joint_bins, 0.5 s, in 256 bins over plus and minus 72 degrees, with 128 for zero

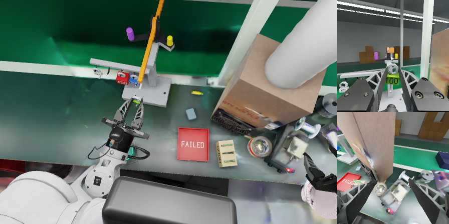R joints -124 -78 153 -120 0 27 80, 259 -411 254, 77 29 -57, 37 -93 2, 82. L joints 141 -64 -74 -124 -2 -26 21, 311 147 262, 99 -15 7, -15 -99 -1, 27. Camera 107 6 907, 27 5 -96, 20 -98 0

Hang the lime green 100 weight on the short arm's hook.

128 128 128 128 128 128 128 255 126 128 128 125 126 133 127 0
